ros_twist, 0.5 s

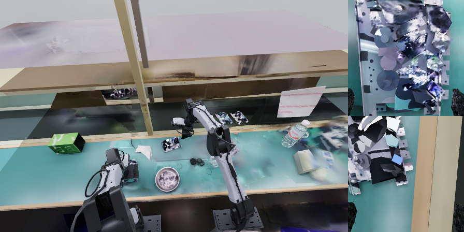R 485 -19 63, -2 40 -91, 100 5 0, 93. L 237 301 47, 32 0 -95, 13 -99 4, 93. Camera -118 49 854, 69 -3 -72, -6 -100 -3

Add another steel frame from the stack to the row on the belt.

right_twist: {linear: {x: -0.022, y: 0.031, z: -0.049}, angular: {x: 0.07, y: 0.00, z: 0.19}}
right_gripper: {position: 0.094}
left_twist: {linear: {x: 0.000, y: -0.001, z: 0.000}, angular: {x: 0.00, y: 0.00, z: 0.00}}
left_gripper: {position: 0.094}
